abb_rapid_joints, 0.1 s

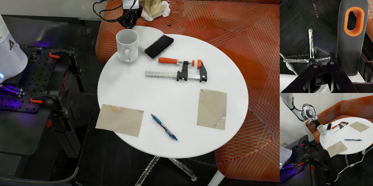R joints 35 46 6 -119 -18 165 91, 399 378 19, 0 0 -100, 59 81 0, 36. Camera 557 -610 931, -7 56 -82, 99 12 0
MoveAbsJ [34.8,45.9,6.4,-119.1,-17.9,164.9,91.3], vmax, fine, tool0;
g_MoveTo 35.9;

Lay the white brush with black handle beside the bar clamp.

MoveAbsJ [33.5,41.5,7.8,-121.4,-17.0,162.7,90.6], vmax, fine, tool0;
g_MoveTo 0.3;
